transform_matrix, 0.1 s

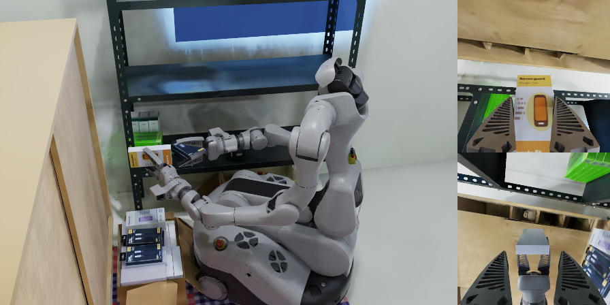R 562 29 593, 77 63 -3, 8 -15 -99, 119. L 667 110 589, 88 -45 14, -8 15 99, 92. Camera -219 1467 1710, 30 -77 -56, -93 -37 0
right matrix: 0.627 0.076 0.775 0.562 -0.761 -0.147 0.631 0.029 0.162 -0.986 -0.034 0.593; gripper: 0.119
left matrix: 0.462 -0.080 0.883 0.667 0.882 0.148 -0.448 0.110 -0.095 0.986 0.139 0.589; gripper: 0.092

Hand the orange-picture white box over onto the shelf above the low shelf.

right matrix: 0.623 0.078 0.778 0.576 -0.765 -0.149 0.627 0.038 0.165 -0.986 -0.033 0.593
left matrix: 0.461 -0.080 0.884 0.667 0.882 0.148 -0.447 0.111 -0.095 0.986 0.139 0.590; gripper: 0.062
